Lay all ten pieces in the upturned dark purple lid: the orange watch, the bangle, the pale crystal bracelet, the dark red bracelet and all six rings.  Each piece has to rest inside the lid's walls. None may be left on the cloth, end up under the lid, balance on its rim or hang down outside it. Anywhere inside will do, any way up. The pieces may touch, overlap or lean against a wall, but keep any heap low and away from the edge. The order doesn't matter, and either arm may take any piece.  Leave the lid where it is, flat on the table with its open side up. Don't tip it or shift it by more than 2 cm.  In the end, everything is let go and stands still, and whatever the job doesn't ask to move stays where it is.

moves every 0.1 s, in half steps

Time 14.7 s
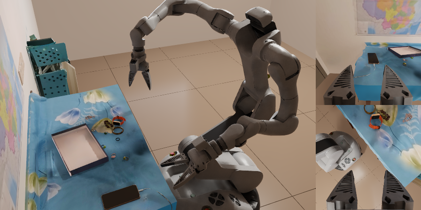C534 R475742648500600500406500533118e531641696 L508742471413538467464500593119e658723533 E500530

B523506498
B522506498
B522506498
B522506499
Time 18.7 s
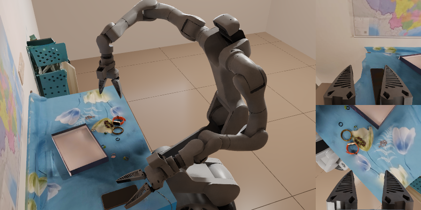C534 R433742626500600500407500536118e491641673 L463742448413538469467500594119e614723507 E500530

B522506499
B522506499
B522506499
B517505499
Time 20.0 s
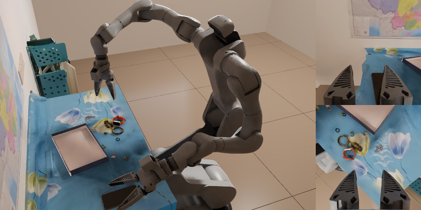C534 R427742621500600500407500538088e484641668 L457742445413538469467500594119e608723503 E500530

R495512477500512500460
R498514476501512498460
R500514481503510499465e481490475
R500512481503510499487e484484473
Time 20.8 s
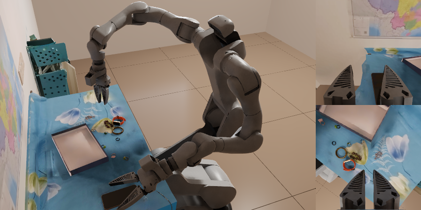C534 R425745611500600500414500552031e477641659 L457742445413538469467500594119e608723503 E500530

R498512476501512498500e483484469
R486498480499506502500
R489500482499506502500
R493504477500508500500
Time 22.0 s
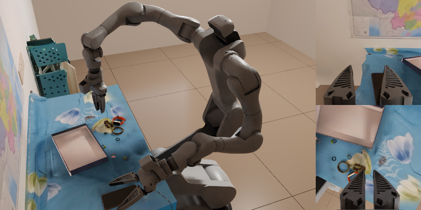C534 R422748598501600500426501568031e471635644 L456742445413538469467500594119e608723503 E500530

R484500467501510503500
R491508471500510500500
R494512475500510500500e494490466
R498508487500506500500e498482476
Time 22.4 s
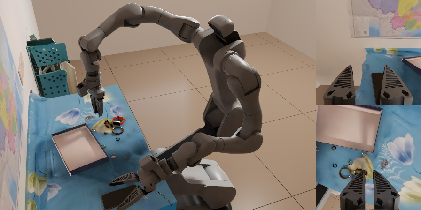C534 R420750592501600500432501573031e470634638 L456742445413538469467500594119e608723503 E500530

R489498477499506502500
R491500471500508500500
R493508477502510501500
R498510480503508499500
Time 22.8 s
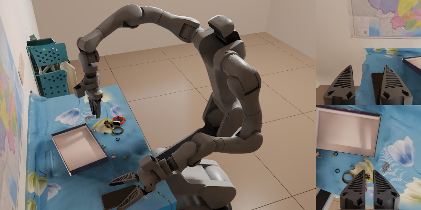C534 R418749586500600500437500577031e469633633 L456742445413538469467500594119e608723503 E500530

R498510482500508500500e498494474
R499510485500508500500e498492474
R493500478
R491500482500504500500
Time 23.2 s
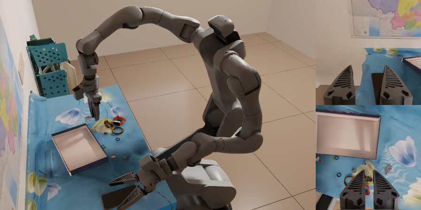C534 R417750583499600499440500580031e468633628 L456742445413538469467500594119e608723503 E500530

R497504490
R503508492503504499500
R506508489501506498500e499494483
R503508492e501492484
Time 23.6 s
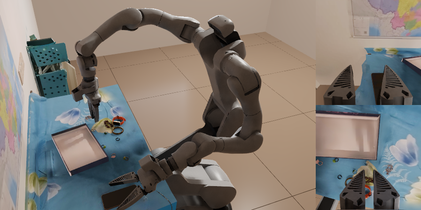C534 R417752582501600500443500582031e468633626 L456742445413538469467500594119e608723503 E500530

R494498485499502502500
R496498486499504502500
R496502492
R494502492500504500500
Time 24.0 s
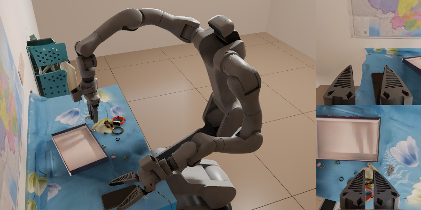C534 R416751579500600500445500583031e468633624 L456742445413538469467500594119e608723503 E500530

R499504491
R502508494503504499500
R504508495
R502508494501504498500e501498484
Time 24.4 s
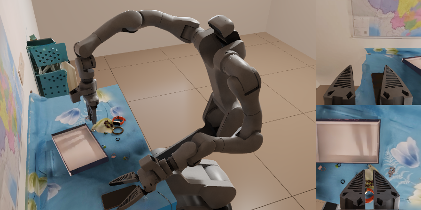C534 R415751577499600500447500585031e468634621 L456742445413538469467500594119e608723503 E500530

R504506495e501496485
R498500489
R498500493
hold
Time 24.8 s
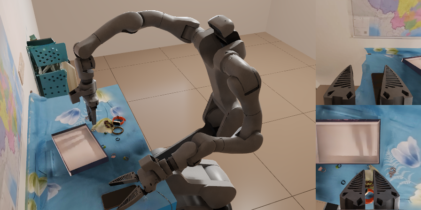C534 R415752576500600500448500586031e468634619 L456742445413538469467500594119e608723503 E500530

R504504499
R504504499
R504504499
R504502501
R502502501
hold
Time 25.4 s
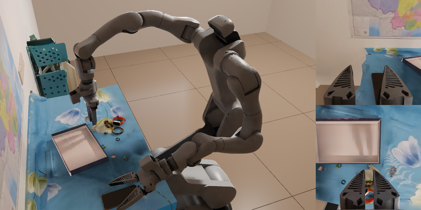C534 R416752576500600500448500586031e468634619 L456742445413538469467500594119e608723503 E500530

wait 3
R500504500
R500508500
R500510500
R497510501
R497510501
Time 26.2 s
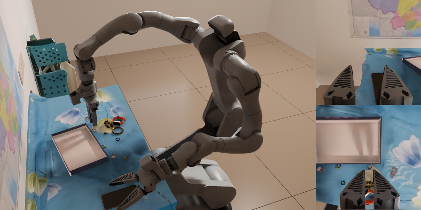C534 R416754576501600499448501586031e468635619 L456742445413538469467500594119e608723503 E500530

R497510501
R497510501501502503500
R496510501
R497510501
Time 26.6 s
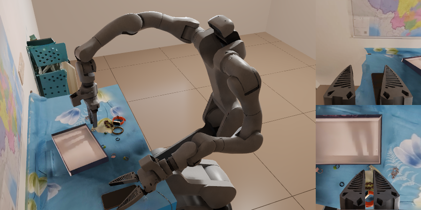C534 R416756576500600500449500586031e468636619 L456742445413538469467500594119e608723503 E500530

R495508503
R497510503
R497510503
R496512505
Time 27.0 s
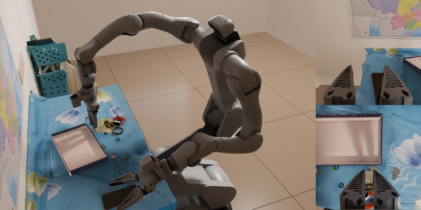C534 R416758576500600500449500586031e468637619 L456742445413538469467500594119e608723503 E500530

R496512505
R497512503e501502490
R497510503e501502490
R497506497
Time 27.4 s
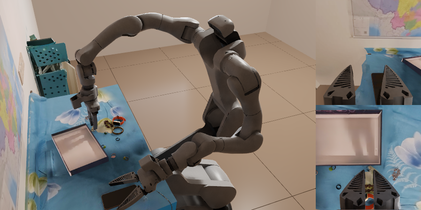C534 R415760577500600500449500586031e468637618 L456742445413538469467500594119e608723503 E500530

R497506497
R499510497
R496508499
R496508499
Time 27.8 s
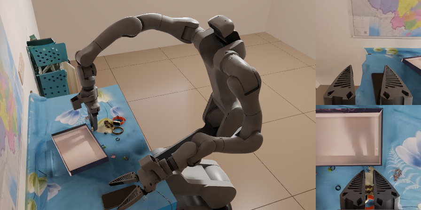C534 R416762577500600500449500586031e468638618 L456742445413538469467500594119e608723503 E500530

R496508499
R498510499
R498510499
R498508499
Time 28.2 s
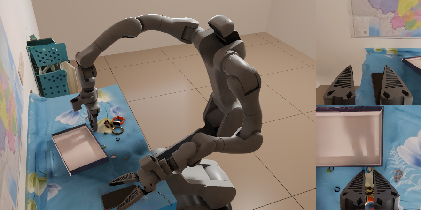C534 R415764577500600500449500586031e467639618 L456742445413538469467500594119e608723503 E500530

R498506499
R496504499
R496504499
R498504499
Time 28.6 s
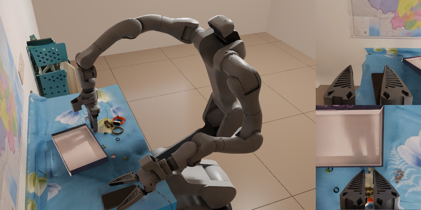C534 R415764577500600500449500586031e467640618 L456742445413538469467500594119e608723503 E500530

R498506499
R498506499
R497506501
R500500500
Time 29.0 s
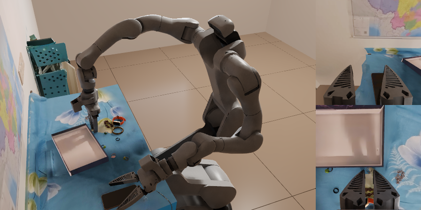C534 R416765577500600500449500586031e467640618 L456742445413538469467500594119e608723503 E500530

hold
R500498500
R500496500
R500494500
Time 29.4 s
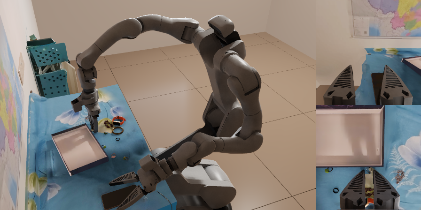C534 R416765577500600500449500586031e468640618 L456742445413538469467500594119e608723503 E500530

R498494499
R498498499
R498502499
hold
hold
hold
hold
hold
hold
R500502500
R500504500
R500504500
R500504500
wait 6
R500504500500500500495
R500504500500500500495
R497504501500500500493
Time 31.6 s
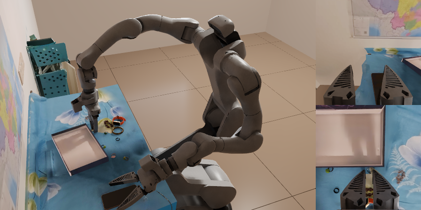C534 R416765576500600500449500586026e468640618 L456742445413538469467500594119e608723503 E500530

R497504503500500500493
R499498504500500500493
R501498504500500500493
R501498503500500500493
